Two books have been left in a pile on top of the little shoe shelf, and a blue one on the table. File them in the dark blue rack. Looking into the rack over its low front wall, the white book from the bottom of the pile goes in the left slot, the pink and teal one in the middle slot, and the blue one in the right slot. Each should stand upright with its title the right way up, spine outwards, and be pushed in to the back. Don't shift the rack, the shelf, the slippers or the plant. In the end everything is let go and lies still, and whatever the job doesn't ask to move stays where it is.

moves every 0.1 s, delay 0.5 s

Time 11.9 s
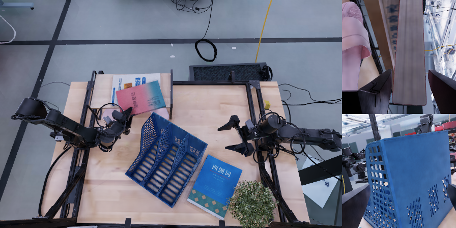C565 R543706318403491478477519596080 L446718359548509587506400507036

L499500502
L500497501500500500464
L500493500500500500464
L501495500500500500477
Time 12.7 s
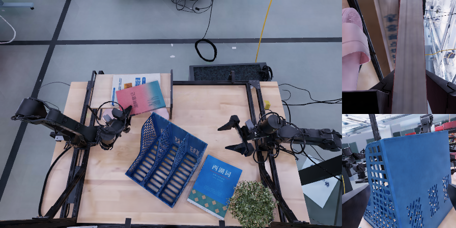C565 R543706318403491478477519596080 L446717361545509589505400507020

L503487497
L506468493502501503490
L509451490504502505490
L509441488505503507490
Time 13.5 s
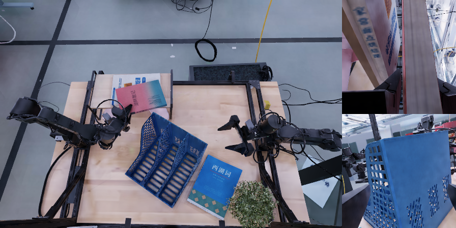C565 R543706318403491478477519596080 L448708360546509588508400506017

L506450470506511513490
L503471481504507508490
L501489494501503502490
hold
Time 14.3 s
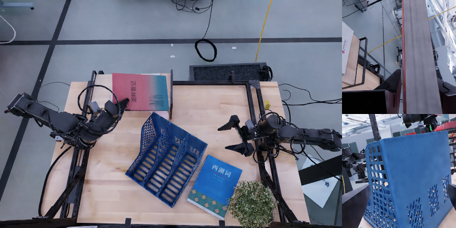C565 R543706318403491478477519596080 L453670345559511580533406489017

L505477469506510512490
L504480471505510511490
L503490482503506507490
L502495487502505505490
L502495486502505505490
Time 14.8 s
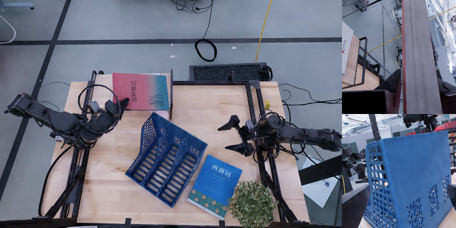C565 R543706318403491478477519596080 L454669344560512579533407488017

L502495486502505505490
L502495487503504505490
L502496487503504504490
L502497486503505505490
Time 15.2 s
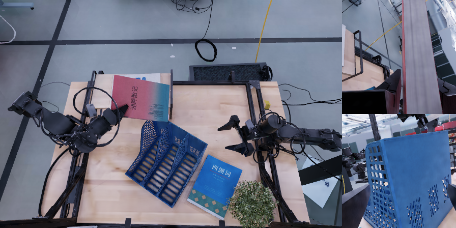C565 R543706318403491478477519596080 L455663334567515573544413478017

L502498485503505505490
L502498485503505506490
L502497485502504505490
L501497489502503504490
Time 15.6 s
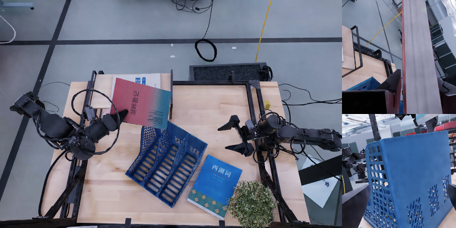C565 R543706318403491478477519596080 L455661329571517569548417472017

L502499489502504505490
L503500487503504506490
L503501485503505506490
L503500485503504506490
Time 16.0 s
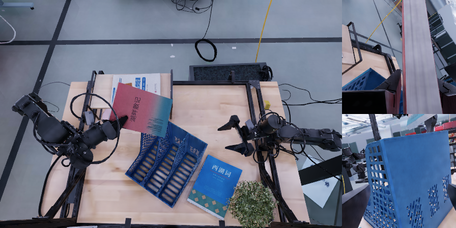C565 R543706318403491478477519596080 L456660323574520565551422465017

L503500485503504506490
L502500491502503504490
L502501491502503504490
L504503489503503506490
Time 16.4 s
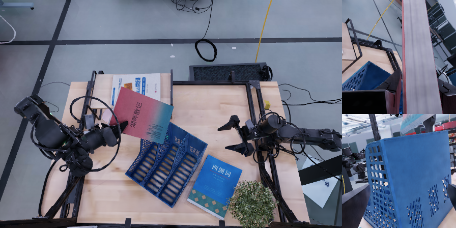C565 R543706318403491478477519596080 L457660318576523561555427460017

L504504486504504507490
L504504486504504507490
L504503488503503506490
L505505489503503507490
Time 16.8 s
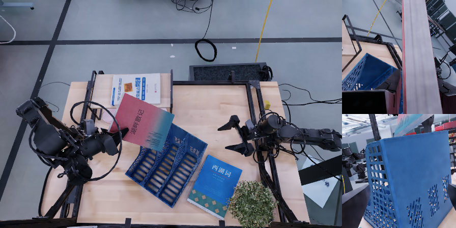C565 R543706318403491478477519596080 L458660313577527558558432455017

L506507489503503507490
L506508489503503508490
L506509489504503508490
L505507491504502507490
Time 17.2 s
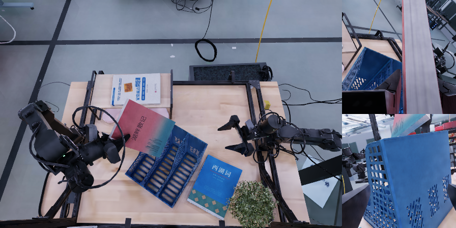C565 R543706318403491478477519596080 L459661308577531556561440449017

L506509493503501506490
L507511495503501506490
L508512495503501507490
L507512495503501507490
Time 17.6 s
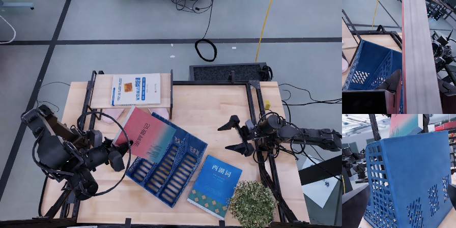C565 R543706318403491478477519596080 L461664303576536554565448444017

L507511495503501507490
L506510495503501506490
L506510497502501505490
L507512498502500505490
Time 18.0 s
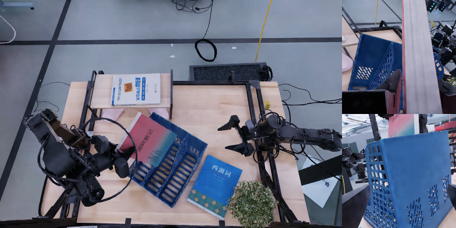C565 R543706318403491478477519596080 L464669300573541554568458440017

L507513498502500505490
L507513498502500506490
L507514498502500506490
L507513498502500505490
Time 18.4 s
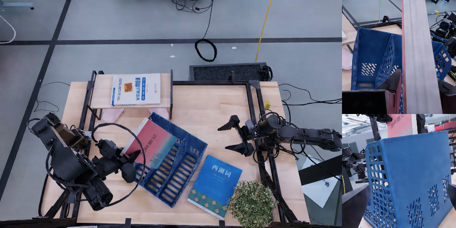C565 R543706318403491478477519596080 L466673298570545555570466438017

L507514498502500505490
L505510499501500504490
L505510500501499504490
L505512499500499504490
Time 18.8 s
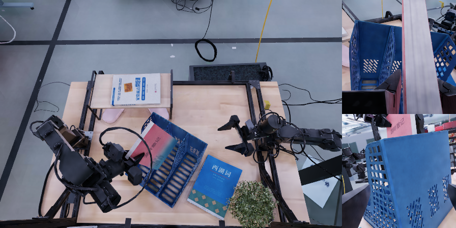C565 R543706318403491478477519596080 L469679298566549556573474437017

L506514499500499505490
L506514500501499505490
L506514500501499504490
L505514500501500504490
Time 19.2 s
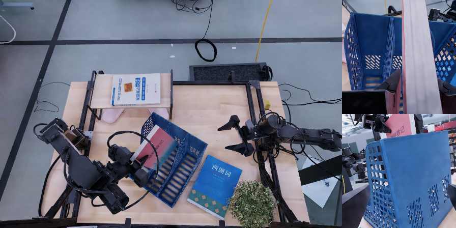C565 R543706318403491478477519596080 L471683297563552557575479437017

L505514500500500504490
L506514500500499505490
L505514500500499504490
L505514500500499504490
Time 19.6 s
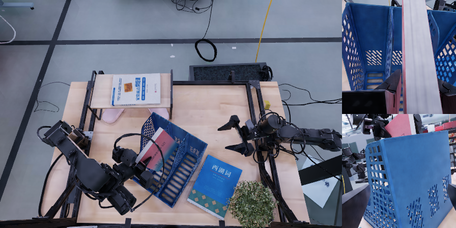C565 R543706318403491478477519596080 L473689297559556559577484438017

L505515501500499504490
L505514501500498504490
L504514501500498504490
L504514501500499503490
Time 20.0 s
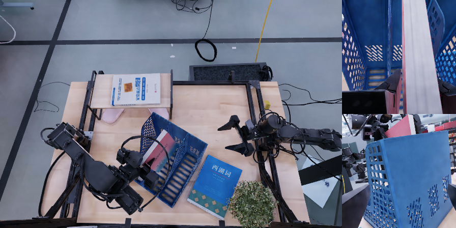C565 R543706318403491478477519596080 L475694297555559559578488439017

L504515501500499503490
L504514501500499504490
L504514501500499504490
L504514502500499503490
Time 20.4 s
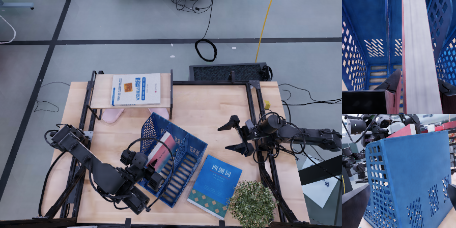C565 R543706318403491478477519596080 L477700297551562560580493440017

L504515502500498503490
L504514502499498504490
L504513502499499503490
L503512502500499503490
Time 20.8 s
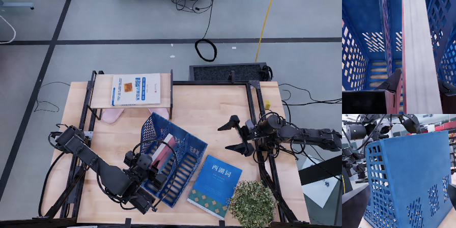C565 R543706318403491478477519596080 L479706297547564561581496442017

L503511502
L503509500499499502490
L502509501
L502508501499499502490
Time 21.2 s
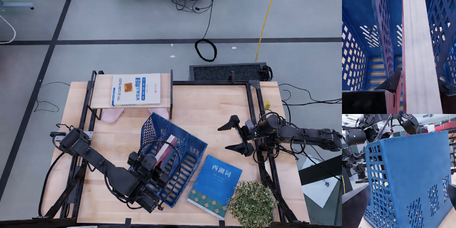C565 R543706318403491478477519596080 L480711298542567561582499443017

L501506501
L501504502
L502504503
L502504504
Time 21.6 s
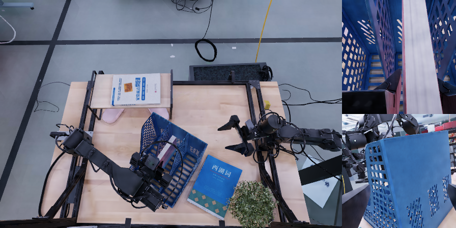C565 R543706318403491478477519596080 L481716299539568561583502445017

L502504503
L502503503
L501502503
L501503503
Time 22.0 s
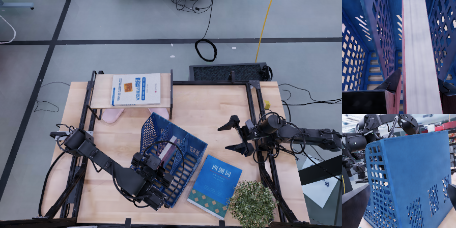C565 R543706318403491478477519596080 L482718299538569561584503445017

L501503503
L502503502
L502502502
L502502503
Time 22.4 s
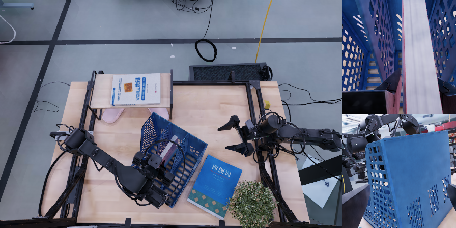C565 R543706318403491478477519596080 L483719301538569561584503445017

L502503504
L502503503
L501503503
L500503503
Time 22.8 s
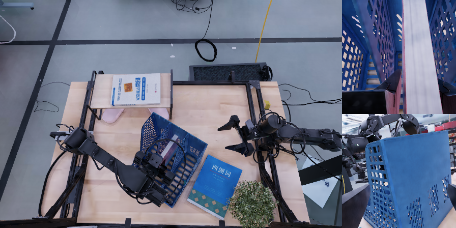C565 R543706318403491478477519596080 L483720301538569561584503445017

L500503502
L500504501
L500503501
L500503501
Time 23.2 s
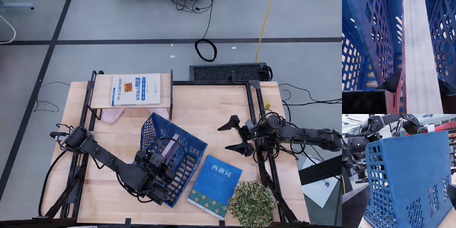C565 R543706318403491478477519596080 L484720303539569561584502445017

L500503501
L500503501
L500503501
L499503500
L499503500501500501519
L500503501501500501520
L500502500500500501517
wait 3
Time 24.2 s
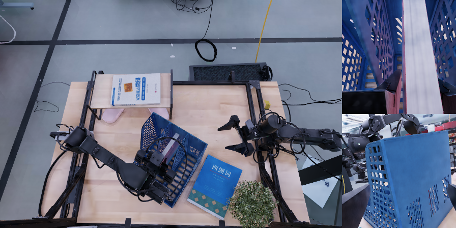C565 R543706318403491478477519596080 L484720303539569561584502445018

hold
L494488491500505500508
L488477482500509500508
L484470474500512500531
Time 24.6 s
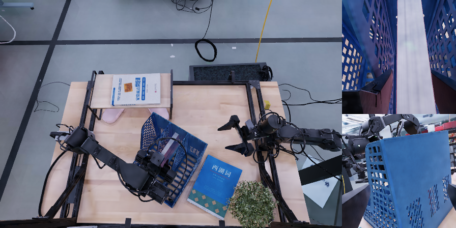C565 R543706318403491478477519596080 L484721303538569562584503445035

L483467473500513500527
L486466496497506498516
L490466519494499497500
L493467533493495496500
L492467531493495496500
L492467530492495496500
